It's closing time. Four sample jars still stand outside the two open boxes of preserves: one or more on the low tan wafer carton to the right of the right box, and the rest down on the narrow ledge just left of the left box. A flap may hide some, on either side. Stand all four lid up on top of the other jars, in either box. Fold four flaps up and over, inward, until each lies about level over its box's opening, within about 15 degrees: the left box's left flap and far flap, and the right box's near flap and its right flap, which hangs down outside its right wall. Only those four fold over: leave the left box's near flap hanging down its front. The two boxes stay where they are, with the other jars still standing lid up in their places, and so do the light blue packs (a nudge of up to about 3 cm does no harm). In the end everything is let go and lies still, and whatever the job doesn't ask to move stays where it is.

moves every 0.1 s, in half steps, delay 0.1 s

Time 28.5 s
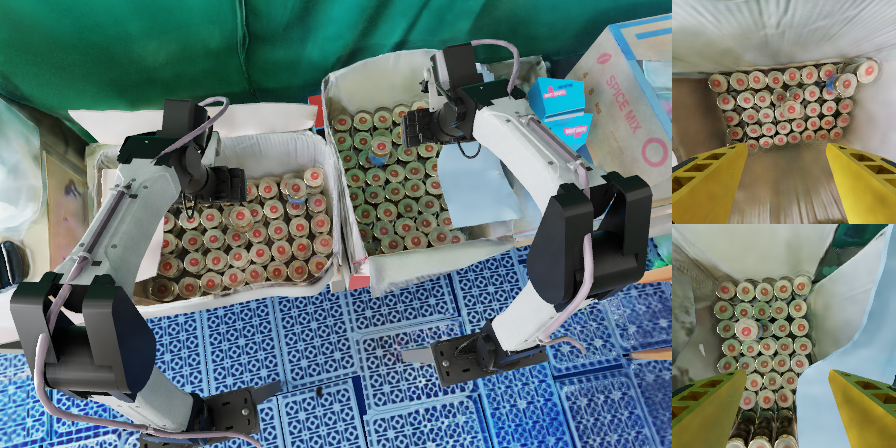C572 R550677355497592539599498513078 L439678324498598522600501508078

R572484468508494503500 L431412499516504499500
R572486470508494503500 L428426496516506499500
R572488472508494503500 L429438490514506498500
R573490476508494503500 L429446488512508498500
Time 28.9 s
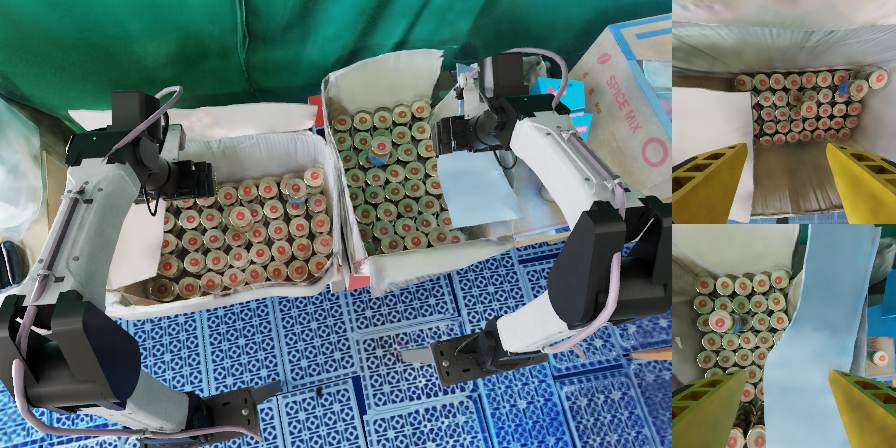C572 R565676351497591541599498511078 L426671322496597523599501513078

R572490480510494504500 L431452486512510498500
R570490481512494504500 L432456484512510498500
R570490483512496504500 L432456484512510498500
R567488485513496504500 L432458482512510498500
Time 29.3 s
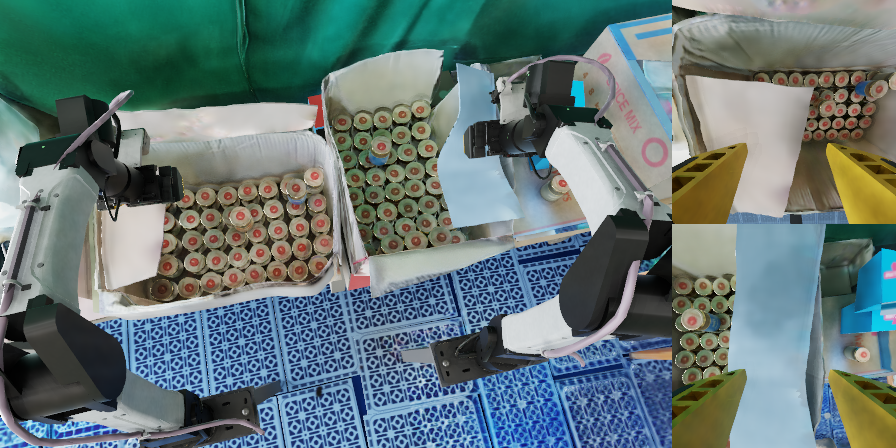C572 R580676350498589545600498508078 L412670319495597524599501515078

R567490487513496504500 L432458482512510498500
R565490487513496504500 L432458484512510500500
R565490489513494504500 L431458488512510500500
R564492491513494504500 L428458492512510500500
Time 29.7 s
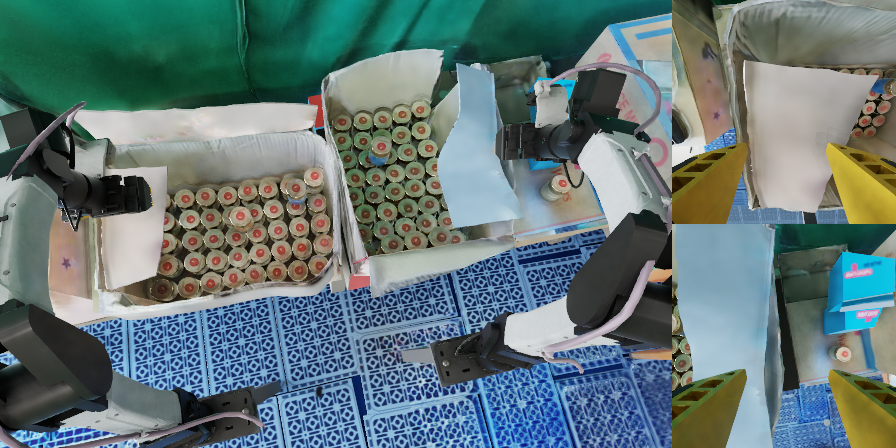C572 R595675349499586550600498505078 L399670314496597523599500517078

R564494493513496504500 L428462494512510500500
R564498495513496504500 L426474494510510500500
R563504496511496506500 L428482494509512497500
R565506499511496506500 L426482494507512497500
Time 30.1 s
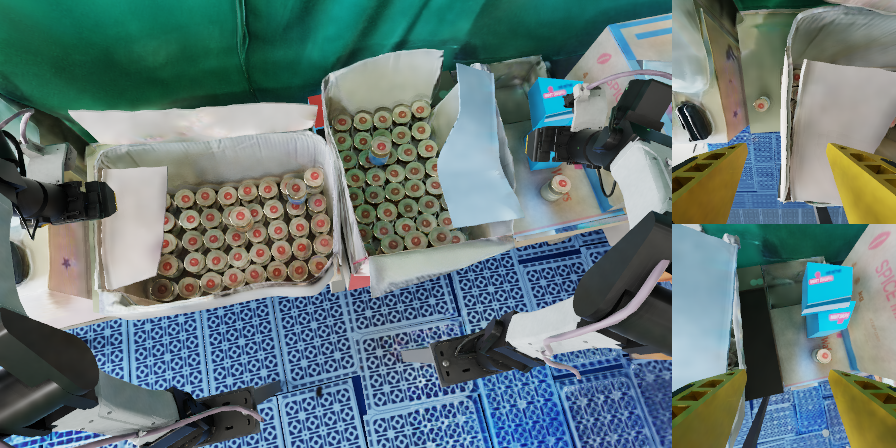C572 R609674348501583556600497502078 L385667311495597526598501518078

R568500505513496506500 L426484496508510499500
R573488512518496503500 L425486498510510500500
R572488516520496503500 L429500498508510499500
R570496516518496503500 L431510501508510499500
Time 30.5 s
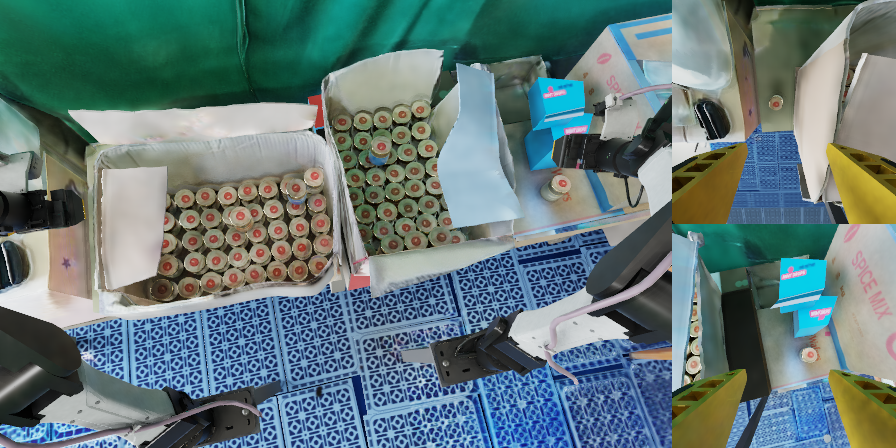C572 R623677347502580560600499498078 L372668307495597525598500519078

R564514517516494503500 L444528505508510499500
R560526518516496503500 L451540512510510500500
R545544520513494504500 L470552519510510500500
R535554520512494504500 L487566516507508497500
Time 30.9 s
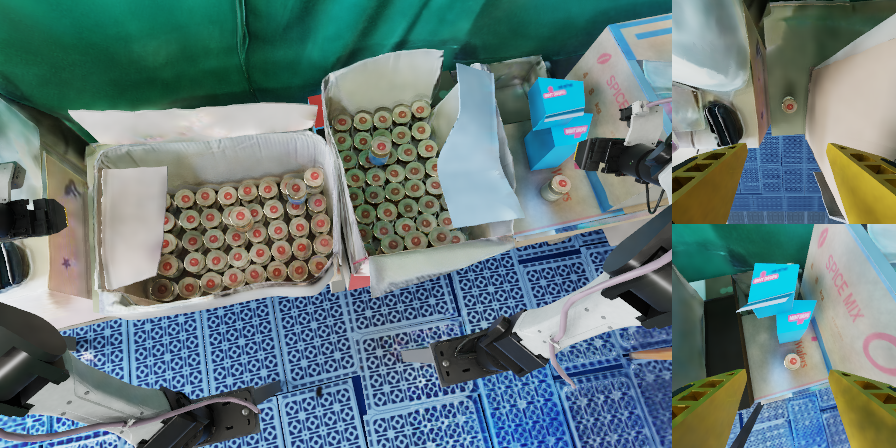C572 R636682348503576565600499496078 L361675307494596527598501519078

R519564521510494504500 L506580513503508494500
R509568522507494505500 L514584514501508492500
R495578515503496507500 L518584515501508492500
R488588510501496508500 L519582519503506492500
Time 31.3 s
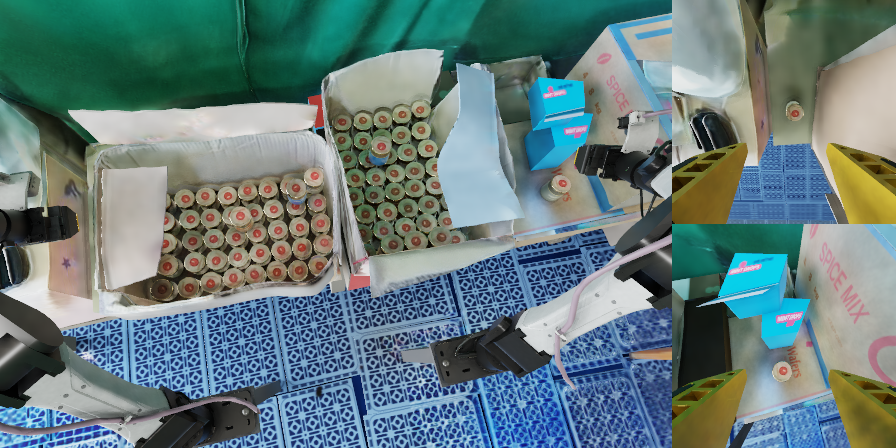C572 R643692352504573568600497497078 L359688308493596528598502518078

R485592508499496508500 L521580520503506494500
R479592503496496510500 L523574520503506492500
R476572498496496510500 L524554516501506492500
R474554496498496510500 L522544516501504492500
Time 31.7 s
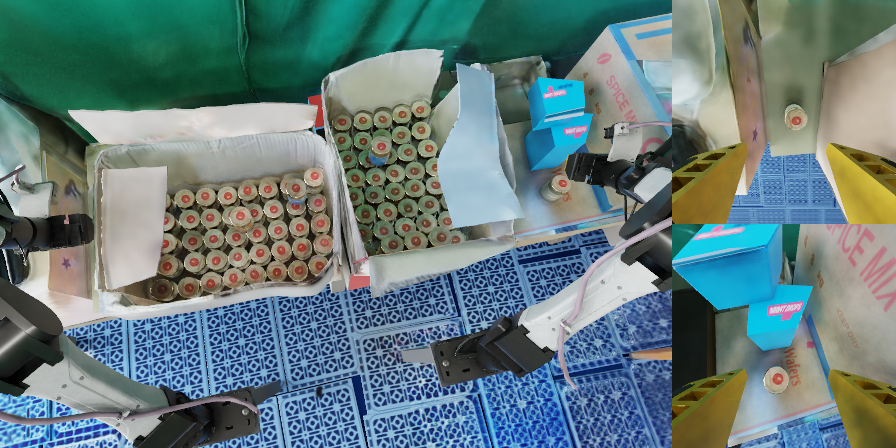C572 R644705354505572569600497497078 L360701310494596527599502517078

R476538498499496508500 L517538517505504495500
R476534498499496508500 L517536517505504495500
R476532498498496510500 L520536514503504494500
R476528498499496508500 L520528514503502494500
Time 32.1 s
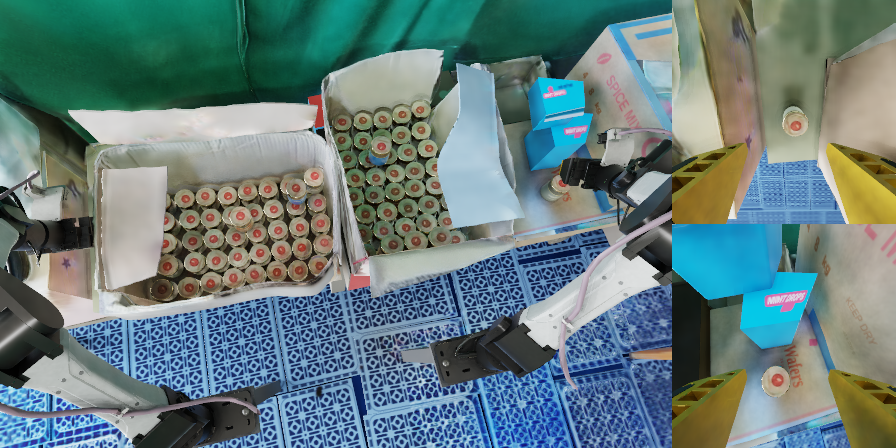C572 R645710354504573569600497497078 L360707311494596528599502517078

R476520498499496508500 L518522513503502494500
R478514500501496508500 L518520513503502494500
R476514500501496508500 L516520513503504494500
R476512498499496508500 L516522511501504494500
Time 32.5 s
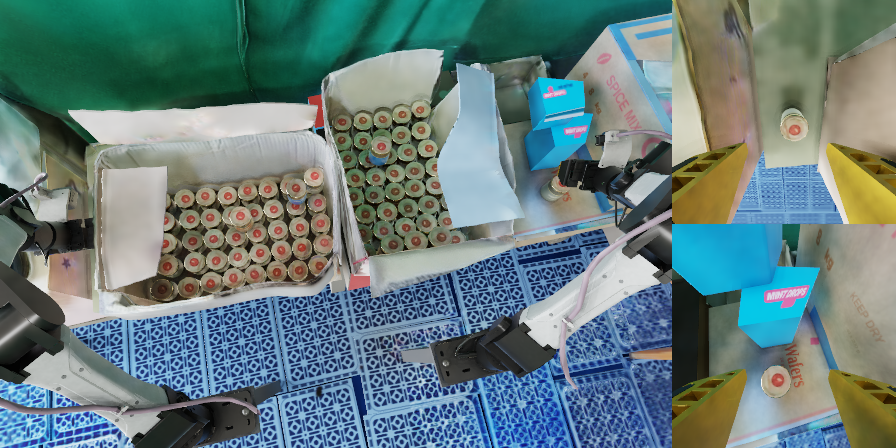C572 R644711354504573568600497497078 L361711311494596528598501517078

R476512498499496508500 L516520511501504494500
R478512498499498508500 L514514513503504494500
R480512499499498506500 L512506512505504497500
R486508498 L512502512505504497500
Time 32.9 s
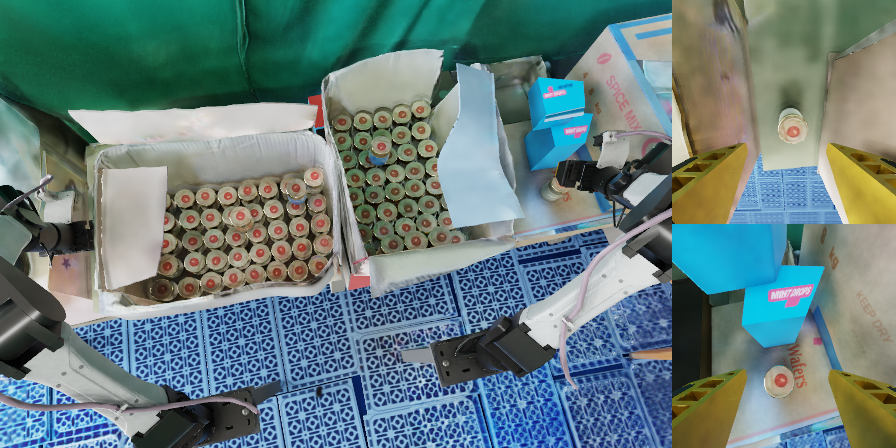C572 R643712354502573568600499498078 L361713311494596527599501517078

R494502499 L512502510503504496500
L512502510503504494500
L512502510503504496500
L512502510503502496500
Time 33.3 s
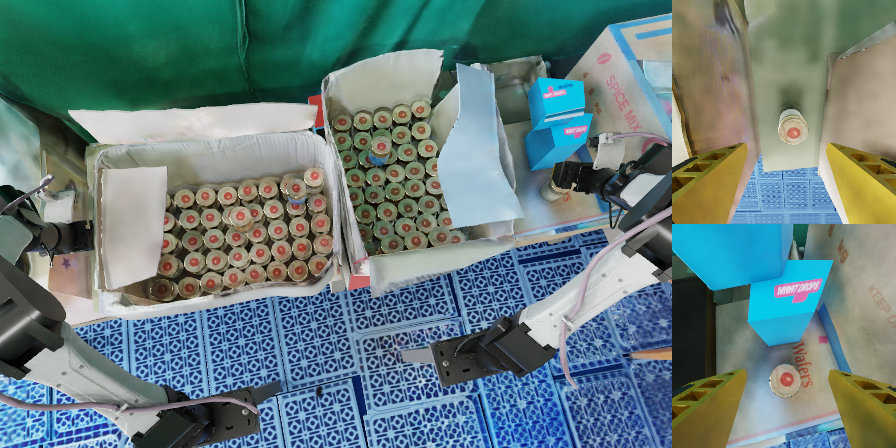C572 R641713354501573568600501498078 L361714312494596528599501517078

L509500508
L505500505
hold
hold
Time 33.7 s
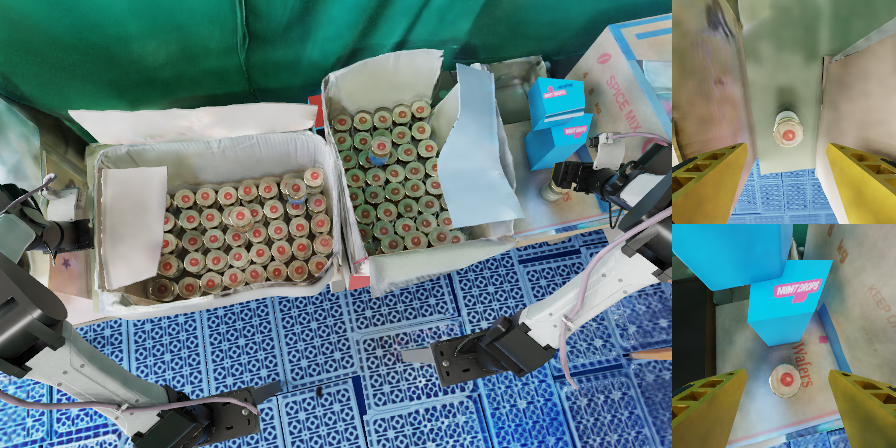C572 R641713354501573568600501498078 L363714313496596528599499516078

hold
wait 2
R500524500 L500524498
R498550500 L503550496
R493578495 L508574489
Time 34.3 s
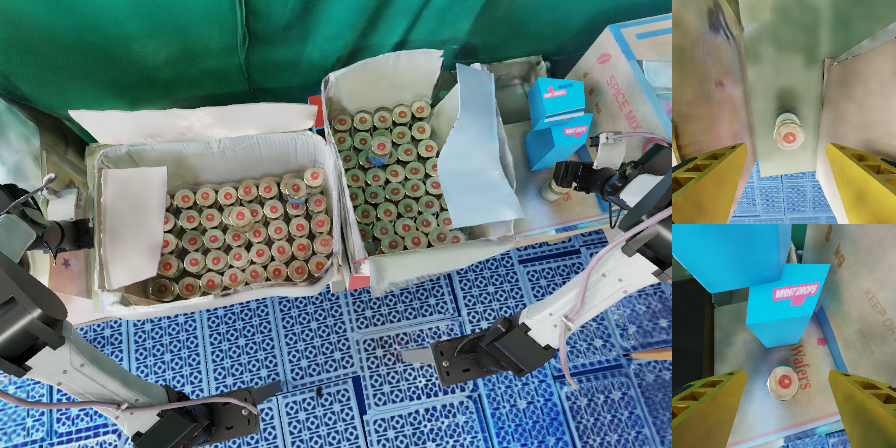C572 R642713355502572570600499498078 L362715314495595530599500516078

R486590487493500505500 L515582482495500495500
R488566490495500505500 L513558486
R493550495 L508544491
R500540500 L500536498
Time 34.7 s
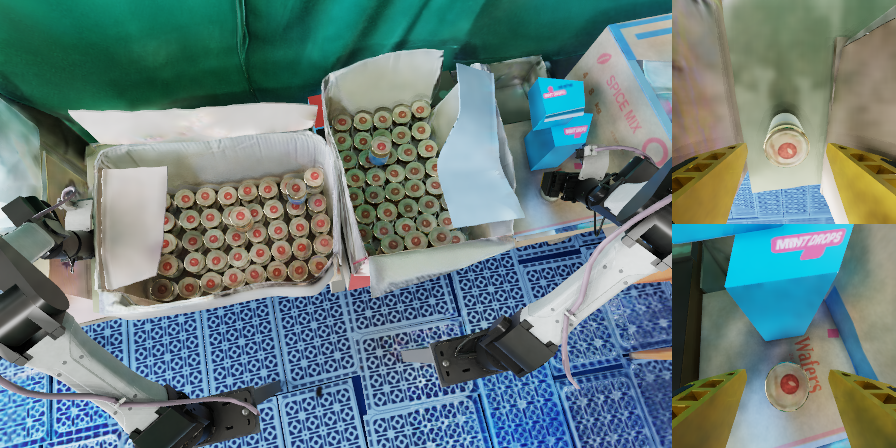C572 R641725354501573569600500498078 L364727312497596528599499516078

R498544498 L503536496
R498538498 L505534493
R502528502 L505528495
R503520505 L503522496
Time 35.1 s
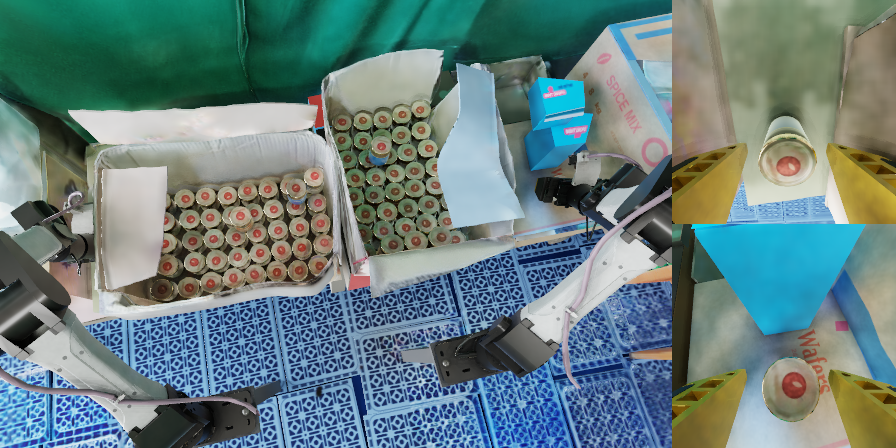C572 R640731353501573568600501498078 L364732312496596529599499516078

R505520505 L503522496
R507518505 L503520496
R507518507 L503520496
R509516510 L502520498
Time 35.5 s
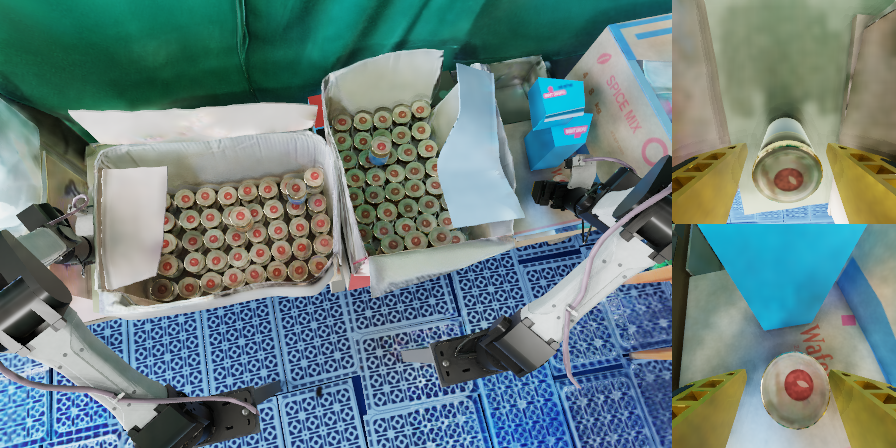C572 R639735352500573568600502498078 L364735312497596529599499516078

R510508512 L500514498
R512502512 L502508498
R514496514
R514494514
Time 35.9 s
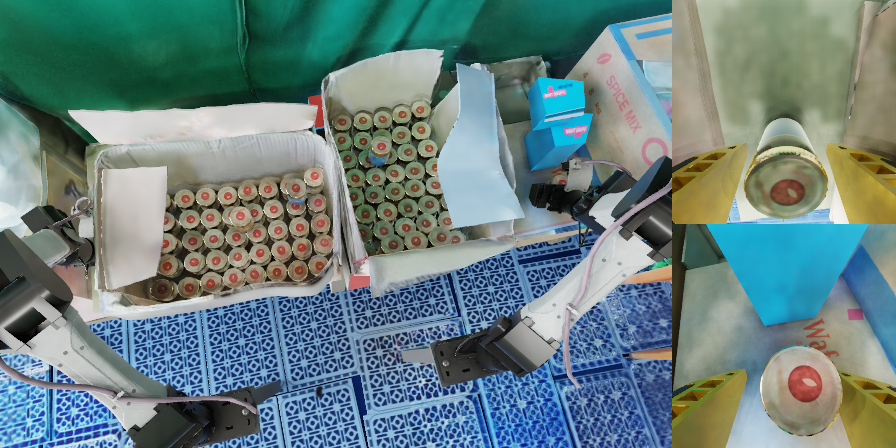C572 R639737351500574567600502498078 L364738311497596528599498516078

R514494514
R514494514
R510496512
R505498507
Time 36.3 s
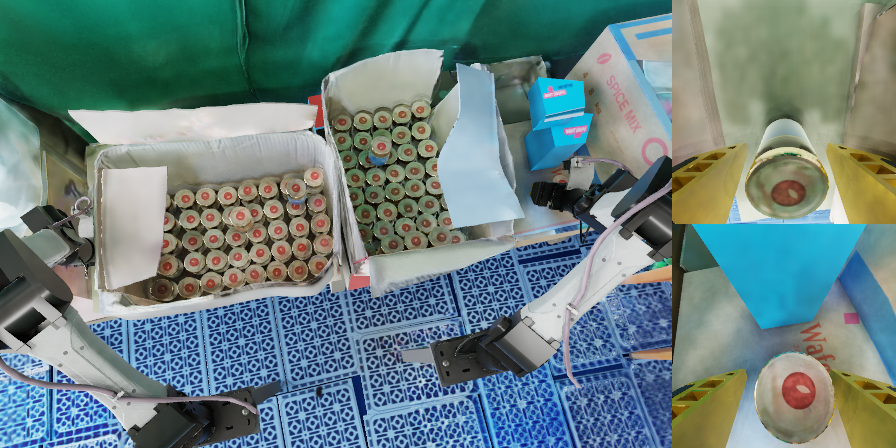C572 R640736353501573568600501498078 L364737312497596528599499516078

hold
hold
hold
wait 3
R500500500500500500460 L500498500500500500460
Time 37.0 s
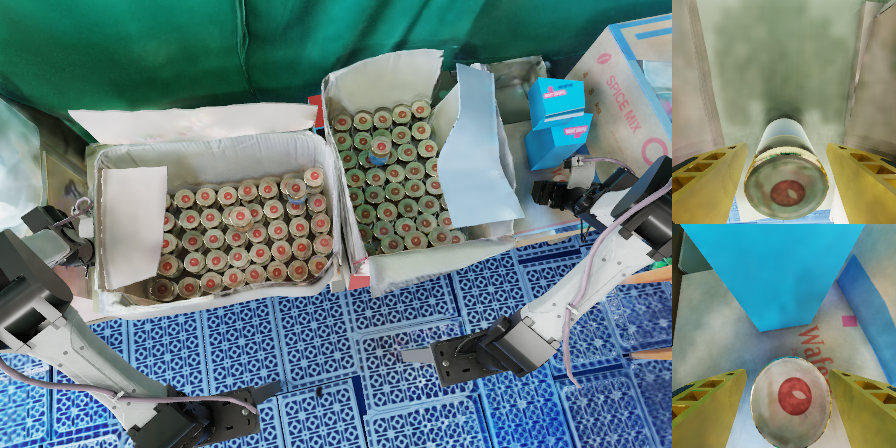C572 R640736353501573568600501498078 L364738312497596528599499516078

R500500500500500500460 L498498500502500500460
R502500500500500500460 L500498500502500500460
R500500498500500500460 L500498500500500500460
R500500498500500500460 L500498500500500500460
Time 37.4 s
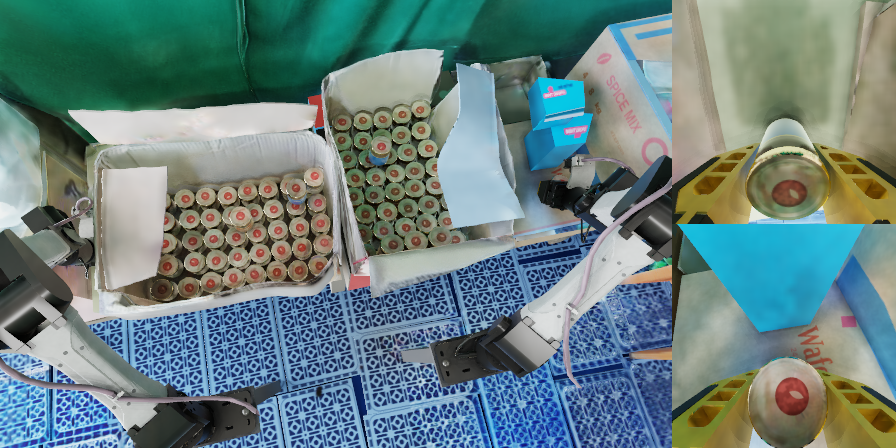C572 R640736353501573569600501498047 L364738311497596528599499516048

R500500498500500500460 L500498500500500500460
R500474498 L500474500
R500448500 L500448500
R500420500 L498420502
R504392503 L490392509505502505490
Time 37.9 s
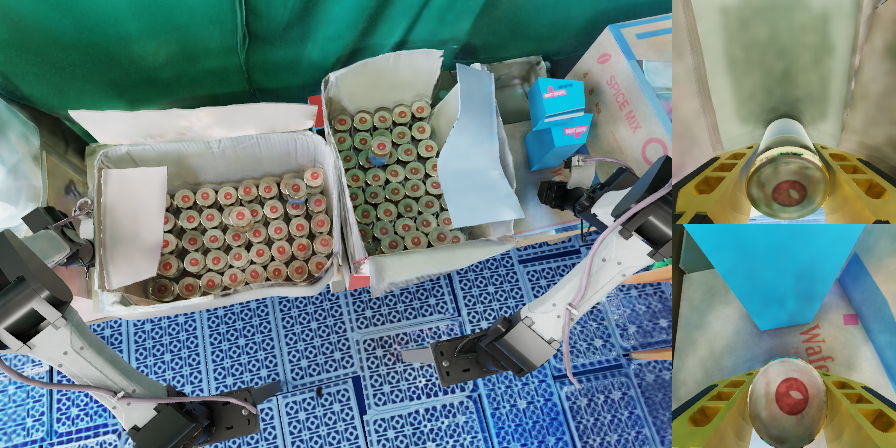C572 R639736352499574567600503498047 L366737309499597525599496516048

R511368510507500493490 L478368523511502510490
R512360510510500491490 L473358528512500512490
R510368500507500493490 L476362520512500510490
R508376487505500495490 L475366514512500510490
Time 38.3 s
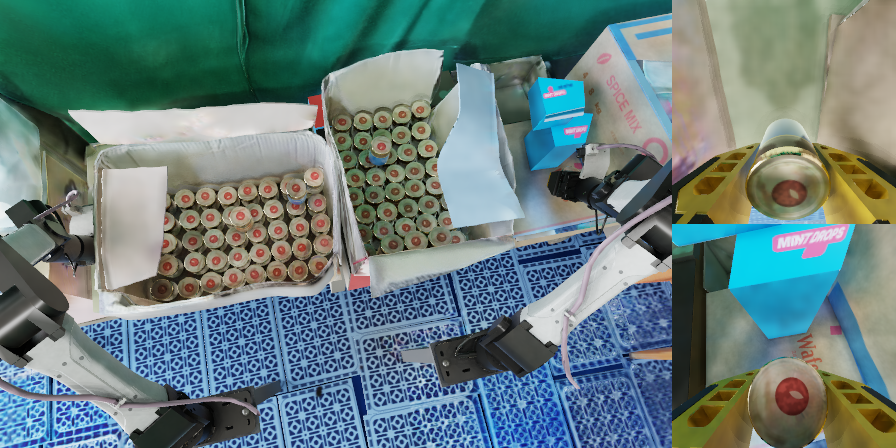C572 R640722353499575566600503498047 L367725308501597523598495516048

R508380479505500493490 L474364508514502513490
R508378477508500491490 L471360505514502513490
R508376479510500491490 L469360505514502513490
R507378481507500493490 L465362504512502512490
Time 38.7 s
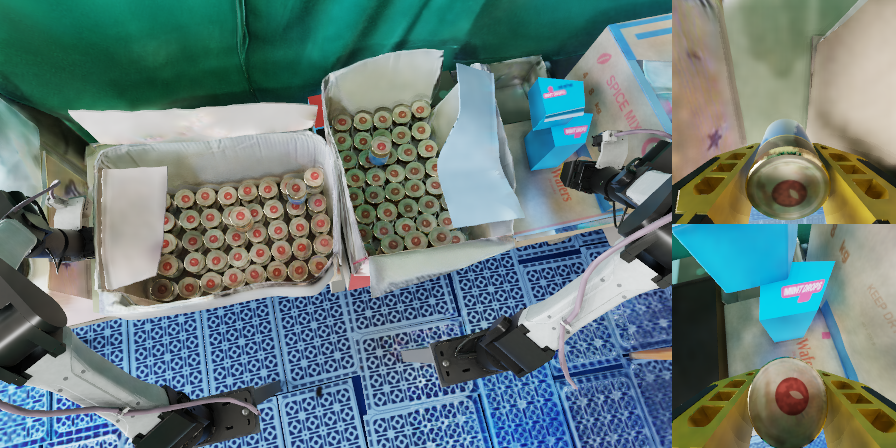C572 R639707351499575566600504498047 L369712306502597523598494516048

R502378486507498493490 L457360513514502514490
R505372493510498491490 L455354517515502517490
R510360504512498488490 L457350517517502517490
R509350508515498484490 L457350513515502517490
